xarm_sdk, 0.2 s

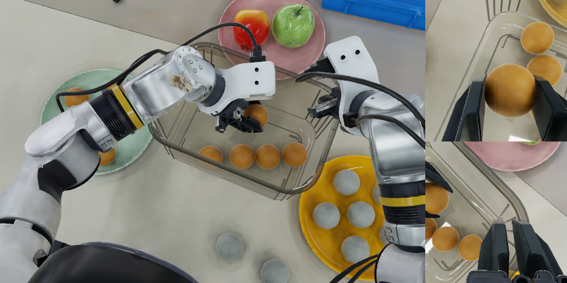R 397 -101 118, 43 40 -81, 67 -74 -1, 7. L 365 -18 67, 19 -65 -73, -95 -30 3, 33. Camera 68 -43 695, 35 12 -93, 33 -94 0
right.set_servo_cartesian([396.7, -101.4, 118.4, -179.2, -36.2, 41.4])
right.set_gripper_position(69)
left.set_servo_cartesian([364.7, -17.7, 66.7, 177.6, -42.7, -70.7])
left.set_gripper_position(342)

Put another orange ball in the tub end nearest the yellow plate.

right.set_gripper_position(0)
left.set_servo_cartesian([365.5, -29.6, 46.8, 179.1, -42.6, -71.3])
left.set_gripper_position(235)
